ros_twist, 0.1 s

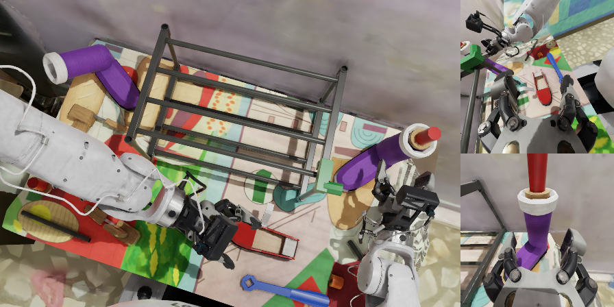R 484 -325 143, 100 4 -3, 4 -100 -4, 94. L 222 -33 215, -13 -92 -38, -94 23 -24, 85. Camera 221 -5 960, 21 7 -98, 30 -95 0

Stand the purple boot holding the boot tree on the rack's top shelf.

right_twist: {linear: {x: 0.024, y: 0.016, z: -0.025}, angular: {x: 0.00, y: -0.07, z: 0.06}}
right_gripper: {position: 0.094}
left_twist: {linear: {x: 0.000, y: 0.000, z: 0.000}, angular: {x: 0.00, y: 0.00, z: 0.00}}
left_gripper: {position: 0.085}
